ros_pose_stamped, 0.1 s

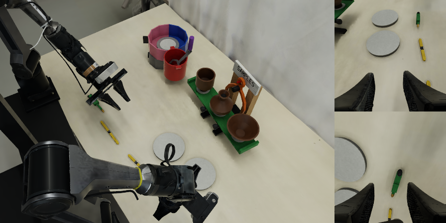R 206 -320 106, 12 18 -98, -94 -29 -17, 41. L 211 26 126, 31 -77 -56, -95 -30 -11, 36. Camera 48 -518 870, 30 48 -82, 85 -52 1
right_pose: {position: {x: 0.2063, y: -0.3195, z: 0.1061}, orientation: {x: -0.804, y: 0.584, z: 0.006, w: 0.109}}
right_gripper: {position: 0.0407}
left_pose: {position: {x: 0.2112, y: 0.0263, z: 0.1259}, orientation: {x: 0.698, y: -0.542, z: 0.405, w: 0.234}}
left_gripper: {position: 0.0358}

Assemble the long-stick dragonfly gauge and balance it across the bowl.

right_pose: {position: {x: 0.2021, y: -0.3137, z: 0.0975}, orientation: {x: -0.770, y: 0.626, z: 0.053, w: 0.113}}
right_gripper: {position: 0.0403}
left_pose: {position: {x: 0.1725, y: 0.0410, z: 0.1102}, orientation: {x: 0.691, y: -0.569, z: 0.360, w: 0.261}}
left_gripper: {position: 0.0331}
